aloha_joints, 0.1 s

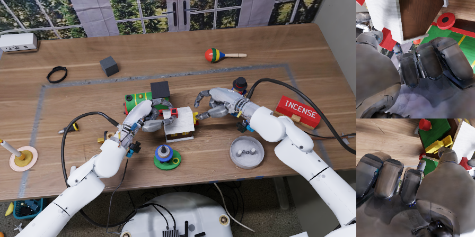R joints -64 -42 -12 -110 -18 -1 19, 510 -140 98, 4 64 -76, -99 12 5, 33, tips -47 -147 227, -42 -189 227, -17 -148 123, 4 -150 118, 19 -160 112. L joints 49 41 42 -102 2 -5 10, 501 -53 123, 2 -87 -50, 100 7 -7, 19, tips -66 145 222, -67 175 223, -34 144 125, -13 145 122, 3 153 113. Camera 44 12 879, 50 -9 -86, -17 -98 0
[0.848, 0.708, 0.740, -1.780, 0.043, -0.079, 0.182, 0.20, -0.066, 0.145, 0.222, -0.067, 0.175, 0.223, -0.034, 0.144, 0.125, -0.013, 0.145, 0.122, 0.003, 0.153, 0.113, -1.118, -0.733, -0.208, -1.928, -0.314, -0.021, 0.331, 0.35, -0.047, -0.147, 0.227, -0.042, -0.189, 0.227, -0.017, -0.148, 0.123, 0.004, -0.150, 0.118, 0.019, -0.160, 0.112]

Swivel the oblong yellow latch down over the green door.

[0.851, 0.713, 0.742, -1.781, 0.040, -0.072, 0.173, 0.00, -0.066, 0.145, 0.222, -0.066, 0.175, 0.223, -0.034, 0.144, 0.125, -0.013, 0.145, 0.122, 0.003, 0.153, 0.113, -1.114, -0.731, -0.213, -1.921, -0.315, -0.016, 0.328, 0.38, -0.046, -0.147, 0.227, -0.042, -0.189, 0.227, -0.017, -0.148, 0.123, 0.004, -0.150, 0.118, 0.019, -0.160, 0.112]
